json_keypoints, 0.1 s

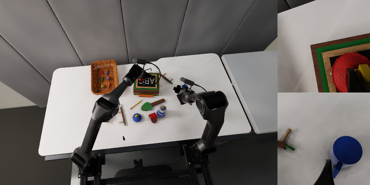R 394 -324 62, 60 -37 -71, -53 -85 0, 65. L 502 -37 123, 47 -16 -87, -31 -95 1, 14. Camera -80 21 982, 47 -3 -88, -9 -100 -1
{"right": {"points": [322.3, -279.5, 147.7, 416.6, -287.6, 62.5, 371.8, -359.9, 62.2]}, "left": {"points": [445.2, -17.2, 226.6, 496.8, -52.9, 122.9, 507.5, -20.2, 122.7]}}

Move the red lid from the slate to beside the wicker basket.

{"right": {"points": [322.2, -279.5, 147.6, 416.7, -287.3, 62.4, 371.5, -360.2, 62.1]}, "left": {"points": [445.2, -17.2, 226.6, 498.8, -47.0, 122.9, 505.6, -26.1, 122.7]}}
